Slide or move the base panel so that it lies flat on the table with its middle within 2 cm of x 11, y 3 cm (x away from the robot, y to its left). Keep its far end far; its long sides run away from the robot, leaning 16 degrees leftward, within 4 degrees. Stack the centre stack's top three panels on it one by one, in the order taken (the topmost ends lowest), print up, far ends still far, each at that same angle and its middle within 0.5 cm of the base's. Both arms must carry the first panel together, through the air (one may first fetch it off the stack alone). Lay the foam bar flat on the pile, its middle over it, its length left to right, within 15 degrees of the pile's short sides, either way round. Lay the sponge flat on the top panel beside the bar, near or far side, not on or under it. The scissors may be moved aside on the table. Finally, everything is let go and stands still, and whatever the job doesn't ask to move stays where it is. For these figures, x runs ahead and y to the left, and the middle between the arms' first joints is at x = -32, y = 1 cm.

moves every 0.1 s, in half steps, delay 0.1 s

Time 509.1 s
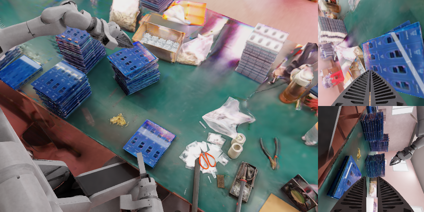C554 R476739362480518596499402518028e456679221 L466713489558574533431567471000e338647424

R477482573506502501500
R489484551
R489484551504502499500
R481488563504502499500
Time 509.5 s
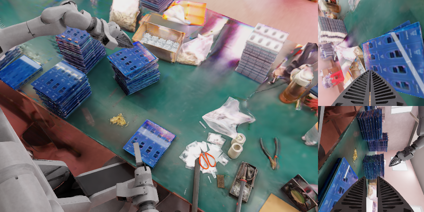C554 R473737373481516597500401516028e454684226 L466713489558574533431567471000e338647424

R475484572506502499500
R488486551
R488486551504502499500
R479490563
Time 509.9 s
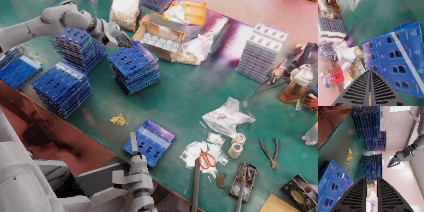C554 R469735384483514598501401514028e451689232 L466713489558574533431567471000e338647424

R476484575504502499500
R488484551507502497500
R488486551506502499495
R481490561504502499495
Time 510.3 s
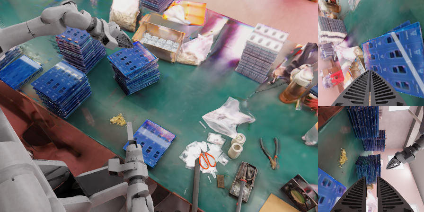C554 R464733395484511598501401511026e448694239 L466713489558574533431567471000e338647424

R479486573
R488488549502502498500
R488490549504502499500
R479494561504502499500
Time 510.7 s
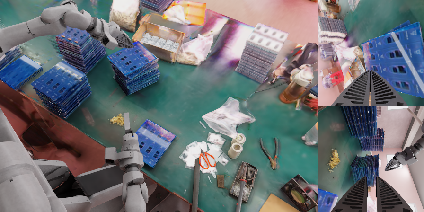C554 R461732405485509598500400510023e445698246 L466713489558574533431567471000e338647424

R479488573504504499500
R488488551
R486488550504502501500
R481492561
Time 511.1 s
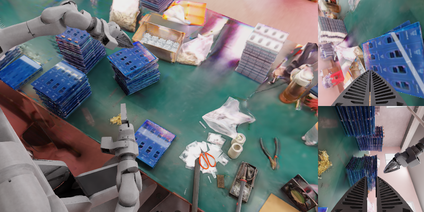C554 R457730416487507599501400507023e442700255 L466713489558574533431567471000e338647424

R477488573504502499500
R488488551
R486488550
R481488563504502499500
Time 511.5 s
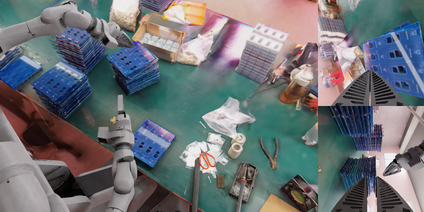C554 R454729427488506599501400506023e440702264 L466713489558574533431567471000e338647424

R474486574506502499500
R486486550
R486484550504502499495 L505522503
R479486561504502499495 L511544506
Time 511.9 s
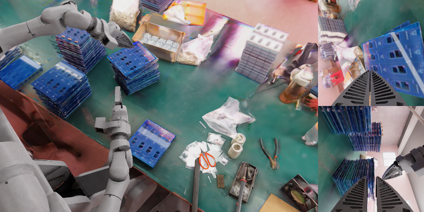C554 R450727438490504599500400504021e438702274 L466715490558574533431567471000e338648424

R472482574 L515552505
R484486550504502499500 L511528504
R487486552 L505514503
R487490565 L504514503
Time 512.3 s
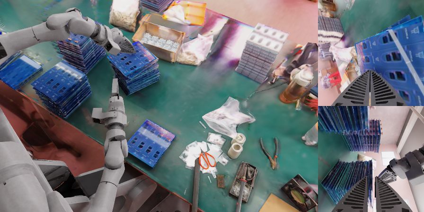C554 R446726449491502600501400502018e436702283 L467722490558574533431567471000e340651425

R489486555504500499500 L502514498
R498488551 L502516498
R501494555 L500522500
R500490539 L493518493
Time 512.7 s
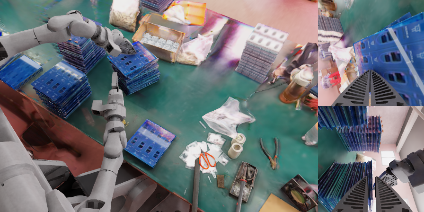C554 R446726460492501600501400501018e436700292 L468725491559574534432567472000e340652424

R497490516 L483514484
R495496503 L476514479
R495498503 L473514480
R495496503 L473514480
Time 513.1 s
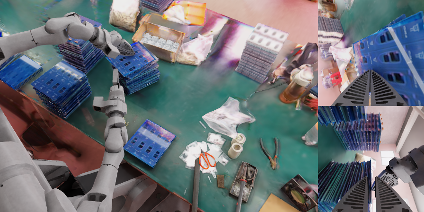C554 R446725462492501600501400501018e437699296 L465725489559573534432568472000e337652423

R495496503 L474514478
R496498501 L474512478
L474512478
L481502484
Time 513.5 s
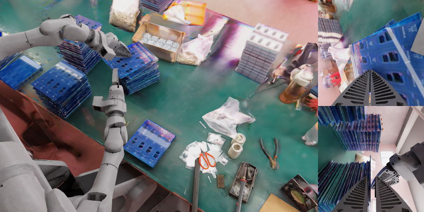C554 R446724462491500600500400500018e437699296 L461725486559573534432568472000e334650421

L490490490
L493474494
L492466498
L493472496
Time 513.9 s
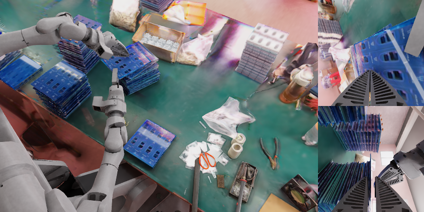C554 R446724462491500600500400500018e437699296 L460720484559574534432567472000e332648420

L493480496
L495484497
L495488497e500508498
L496490497e500510498
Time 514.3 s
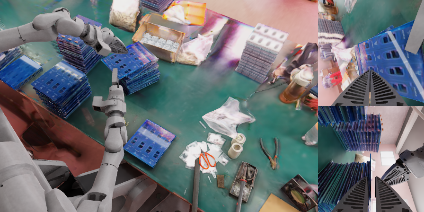C554 R446724462491500600500400500018e437699296 L458716484558574534431567472000e330647420

L498490498
L500488498
L499488496
L499490494
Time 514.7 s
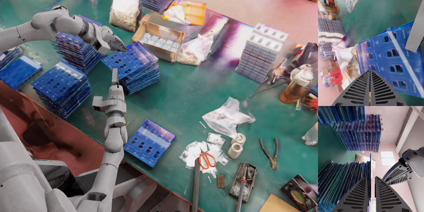C554 R446724462491500600500400500018e437699296 L458714484558574534432567472000e330648419

L499496494
hold
hold
hold
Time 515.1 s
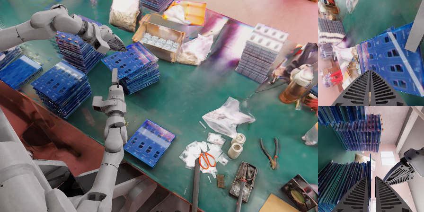C554 R446724462491500600500400500018e437699296 L458713483558574534431567472000e329647419

hold
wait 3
R500502500500500500492 L491478502
R500504500500500500492 L481458502
R502506500500500500487 L478454498498502502514
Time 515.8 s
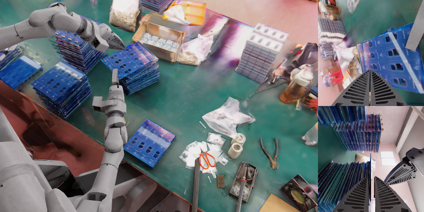C554 R446725462491500600500400500009e437699296 L456708484558574534432567471000e328647419

R502504500500500500491 L477462493498504502506
L478466496496510497512
L480476490493516494507
R500484500 L477478491491516494518e485484493
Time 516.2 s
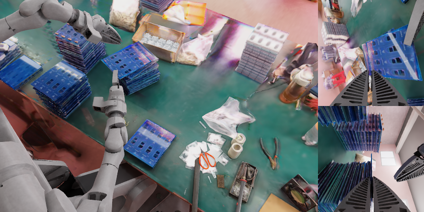C554 R446725462491500600500400500004e437699296 L452700483562573528431568474012e325644417

R500466498 L477476491491516492513e487478495
R511468468500496500496 L477480493493516494519
R522482441500492500496 L477482491493514494514
R520498443500492500496 L484482497495510495508
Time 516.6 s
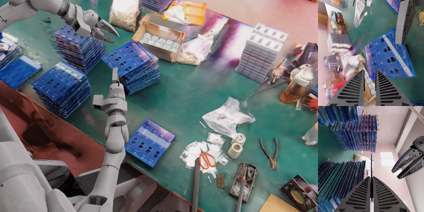C554 R448719457489500599499400500004e439700291 L447695481568572517432570477034e323642416

R518502440498492502496 L486482497495510495514
R522502433498492502496 L485480495495510495513e499476504
R523504429500492500496 L484476497497510495507e501472504
R521506429500490502496 L483484494496512497513
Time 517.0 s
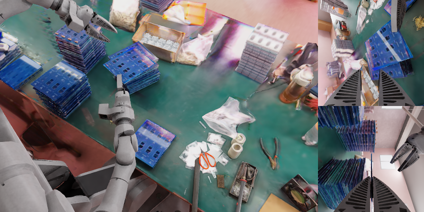C554 R453719445484500599499400500004e444702281 L445690480572569509433572479046e323639417

R523502427500490502496 L483482494495512495513
R523502429500490500496 L484480497495510495508
R523502429500490500496 L490488500498506498500
R525502428500490500496 L498494502
